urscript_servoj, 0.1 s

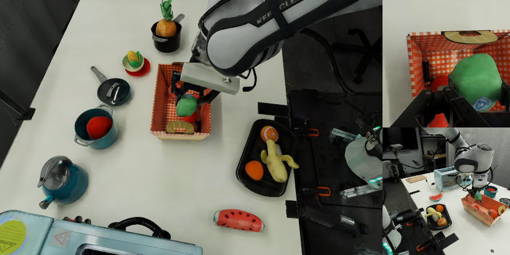R joints -12 12 1 -129 37 149 48, 584 -76 143, 28 27 -92, 96 -3 28, 52. Camera 551 312 748, 2 -46 -89, -100 -8 2
servoj([-0.2083, 0.2012, 0.0153, -2.2566, 0.6490, 2.6063, 0.8411])
rq_move(106)

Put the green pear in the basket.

servoj([-0.2008, 0.3489, 0.0328, -2.1702, 0.6796, 2.6790, 0.8468])
rq_move(220)
